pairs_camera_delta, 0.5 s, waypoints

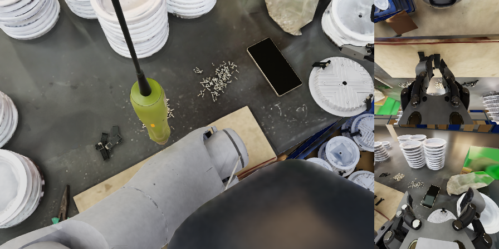R 347 -206 635, -75 -53 39, 63 -74 21, 121. L 42 125 742, 0 28 96, -88 45 -13, 13. Camera 791, 0 -28 -96

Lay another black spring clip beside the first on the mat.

L: position x=+1 y=+1 z=+1 rotation rx=-0.4 ry=-0.2 rz=-0.3 grip=+15
